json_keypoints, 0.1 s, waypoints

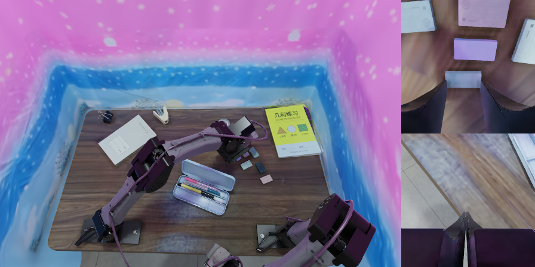R -64 -41 57, 58 68 -45, 77 -63 5, 0. L 294 -107 18, 21 -25 -94, -81 -59 -3, 41. Camera -90 -18 891, 49 2 -87, 3 -100 -1
{"right": {"points": [-133.8, -122.9, 110.9, -71.7, -35.1, 56.7, -56.2, -47.8, 57.6]}, "left": {"points": [268.3, -77.2, 131.1, 269.3, -125.2, 17.0, 318.4, -89.5, 18.6]}}

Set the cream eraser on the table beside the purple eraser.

{"right": {"points": [-133.0, -122.6, 110.9, -70.9, -35.1, 56.3, -55.5, -47.8, 57.2]}, "left": {"points": [273.7, -78.5, 136.3, 278.6, -126.4, 23.6, 319.5, -97.4, 24.2]}}
